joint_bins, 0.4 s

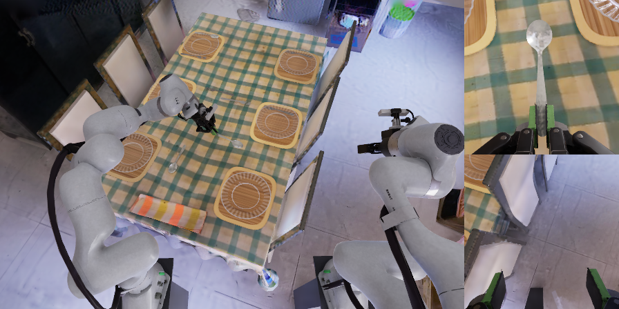R joints -2 -63 -8 -160 -5 125 -7, 349 -440 400, 48 0 -88, 3 -100 2, 88. L joints 27 61 -53 -84 11 120 103, 644 124 98, -25 -55 -80, -89 46 -4, 11. Camera -150 35 1225, 51 0 -86, -1 -100 -1

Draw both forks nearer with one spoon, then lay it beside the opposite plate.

128 128 128 128 128 128 128 255 106 114 148 120 123 185 51 0
